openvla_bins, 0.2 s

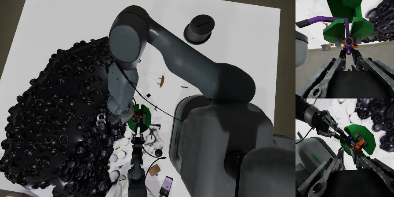R -66 142 910, 24 39 89, -60 -66 45, 23. L -63 195 980, 1 -82 57, -99 -7 -8, 17. Camera 1187, 0 -12 -99

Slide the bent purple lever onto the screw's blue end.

128 128 128 128 128 128 59 128 124 129 128 128 128 0
